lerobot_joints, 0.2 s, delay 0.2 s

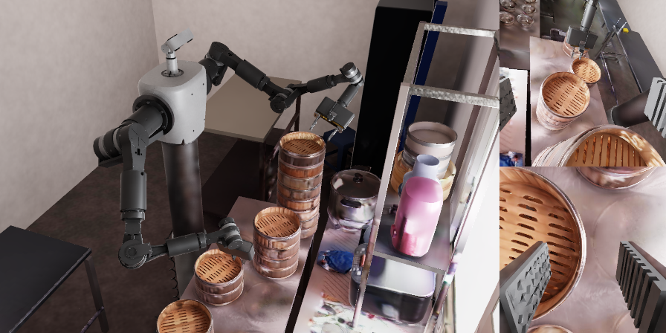R joints -62 45 42 -102 65 75 -46, 401 -302 222, 3 34 -94, 100 -7 0, 40. L joints -155 -98 102 -53 -72 111 45, 606 117 626, -35 -77 -54, -92 18 35, 80. Camera 877 -1473 1540, -29 77 -56, 94 35 0
{"right_j1.pos": -62.0, "right_j2.pos": 44.5, "right_j3.pos": 41.9, "right_j4.pos": -102.2, "right_j5.pos": 64.7, "right_j6.pos": 74.8, "right_j7.pos": -46.5, "right_grip.pos": 51, "left_j1.pos": -154.9, "left_j2.pos": -98.4, "left_j3.pos": 102.2, "left_j4.pos": -53.5, "left_j5.pos": -71.8, "left_j6.pos": 110.9, "left_j7.pos": 44.8, "left_grip.pos": 100}

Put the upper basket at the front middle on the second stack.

{"right_j1.pos": -65.5, "right_j2.pos": 48.0, "right_j3.pos": 40.6, "right_j4.pos": -95.3, "right_j5.pos": 61.3, "right_j6.pos": 69.4, "right_j7.pos": -51.1, "right_grip.pos": 43, "left_j1.pos": -154.9, "left_j2.pos": -98.4, "left_j3.pos": 102.2, "left_j4.pos": -53.5, "left_j5.pos": -71.9, "left_j6.pos": 110.9, "left_j7.pos": 44.7, "left_grip.pos": 100}
